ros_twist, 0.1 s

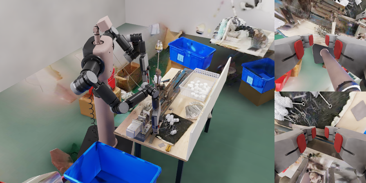R 469 -228 31, 6 21 -98, -16 -96 -22, 36. L 359 144 210, 14 -15 -98, -15 -98 13, 49. Camera 457 -1623 1346, -8 82 -56, 99 10 0

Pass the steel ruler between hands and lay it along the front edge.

right_twist: {linear: {x: 0.014, y: 0.049, z: 0.016}, angular: {x: 0.09, y: -0.01, z: -0.10}}
right_gripper: {position: 0.036}
left_twist: {linear: {x: 0.000, y: 0.000, z: 0.000}, angular: {x: 0.00, y: 0.00, z: 0.00}}
left_gripper: {position: 0.053}
